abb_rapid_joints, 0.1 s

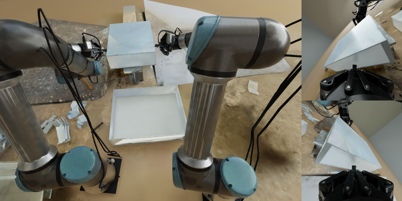R joints 86 -57 103 -174 -37 86, 707 35 186, 43 76 -48, 74 -1 67, 0. L joints 102 -61 113 -190 -134 -99, 653 347 184, 67 -56 -48, -70 -26 -67, 0. Camera -111 -8 766, 58 7 -81, 8 -100 -3
T_ROB_R: MoveAbsJ [85.5,-57.1,102.6,-173.6,-37.3,85.6], vmax, fine, tool0;
T_ROB_R: g_MoveTo 0.0;
T_ROB_L: MoveAbsJ [102.3,-61.2,113.1,-190.3,-134.1,-98.9], vmax, fine, tool0;
T_ROB_L: g_MoveTo 0.0;

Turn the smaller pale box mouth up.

T_ROB_R: MoveAbsJ [85.6,-56.6,102.9,-174.3,-37.4,85.8], vmax, fine, tool0;
T_ROB_R: g_MoveTo 0.1;
T_ROB_L: MoveAbsJ [102.1,-60.5,113.2,-191.0,-134.0,-99.2], vmax, fine, tool0;
T_ROB_L: g_MoveTo 0.5;
